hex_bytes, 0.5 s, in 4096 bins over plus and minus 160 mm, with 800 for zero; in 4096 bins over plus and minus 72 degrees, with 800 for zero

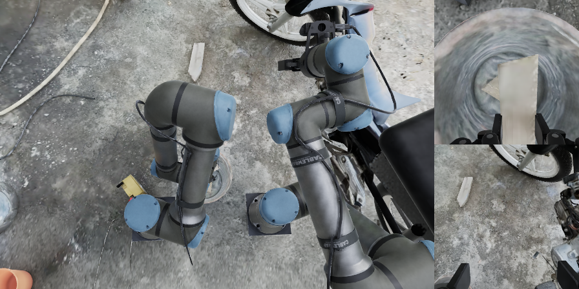R 252 773 508, -3 87 50, 100 0 6, 88. L -43 1360 330, -11 99 0, -45 -5 89, 35. Camera 1587, 1 95 32, 100 -1 0

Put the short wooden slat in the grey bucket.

8008008008008008000007B27C9C23800800800CBD
